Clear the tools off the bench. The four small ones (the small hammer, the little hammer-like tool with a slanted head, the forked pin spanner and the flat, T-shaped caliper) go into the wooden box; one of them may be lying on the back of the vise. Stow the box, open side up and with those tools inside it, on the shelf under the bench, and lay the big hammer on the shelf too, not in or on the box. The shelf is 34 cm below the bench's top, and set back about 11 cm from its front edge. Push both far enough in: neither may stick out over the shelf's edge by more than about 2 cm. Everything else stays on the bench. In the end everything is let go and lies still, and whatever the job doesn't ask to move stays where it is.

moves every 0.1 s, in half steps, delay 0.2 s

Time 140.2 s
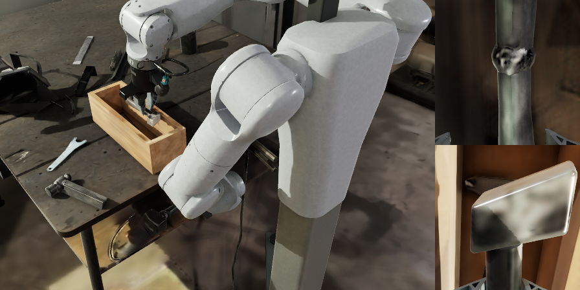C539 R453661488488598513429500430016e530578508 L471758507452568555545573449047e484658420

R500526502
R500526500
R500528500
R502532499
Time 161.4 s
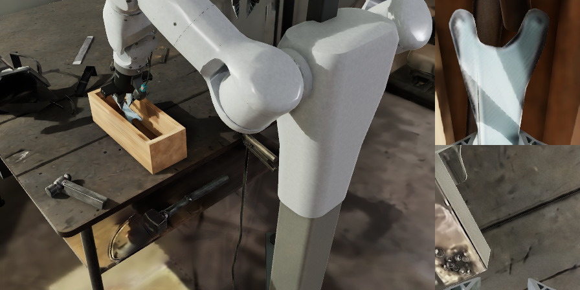C539 R518629565495598517403500475023e589547524 L434671511478594527423500436020e463555440

L500520498
L500510500498500500514
L500504500498500500508
L500502500500500500506
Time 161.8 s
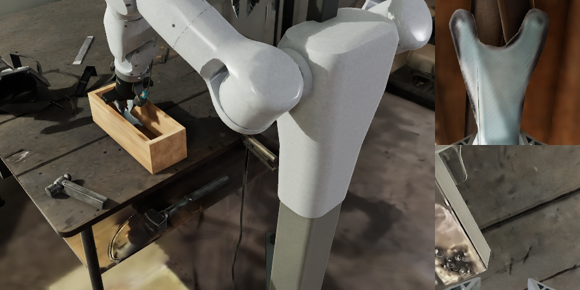C539 R518629565495598517403500475023e589547524 L434675511478594527423500436021e462557441

L502504499
L502504499
hold
L500490498
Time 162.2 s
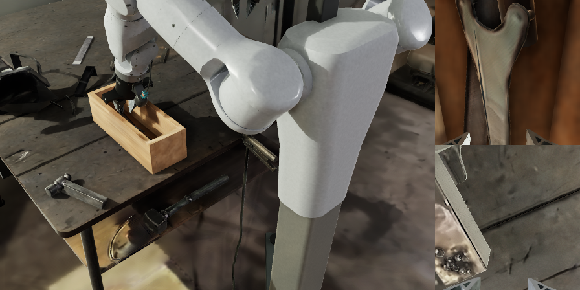C539 R518629565495598517403500475023e589547524 L434675511478594527423500436028e463557441

L500476500
L498466501
L498466501
L500466502
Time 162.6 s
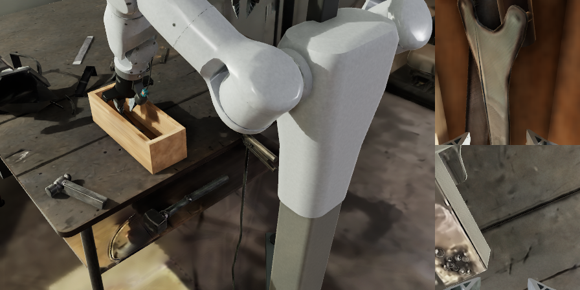C539 R518629565495598517403500475023e589547524 L434672511478594526423500436028e463555440

L500472502
L500472502
L500470500
L500466502
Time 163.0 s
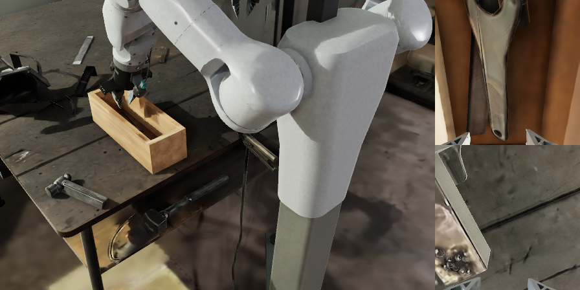C539 R518629565495598517403500475023e589547524 L434666511478594526423500436028e464552438

L500466502
L500466502
L500472502
L499484504
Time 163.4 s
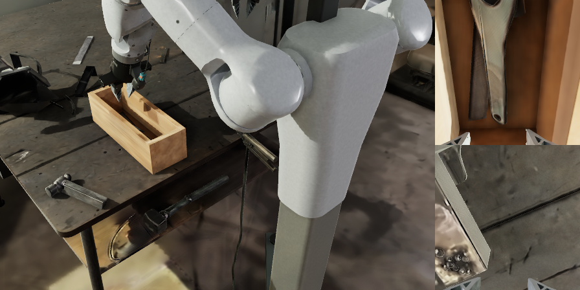C539 R518629565495598517403500475023e589547524 L434660511478594526423500436028e465549436

L501494502
L500496502
L500496502
L500496502
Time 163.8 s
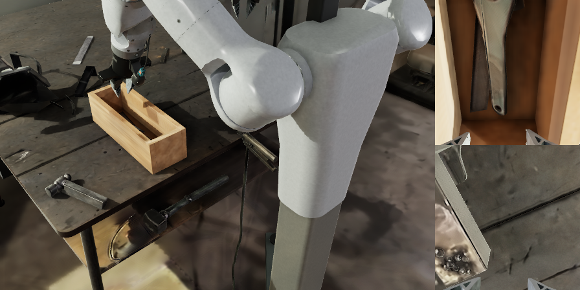C539 R518629565495598517403500475023e589547524 L434659511478594526423500436028e466549435

L500496502
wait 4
L482502475496494501500e494500490
L440508411486478507500e481500462
L403518329473462510500e466504430
L403526273463452507500e459510407
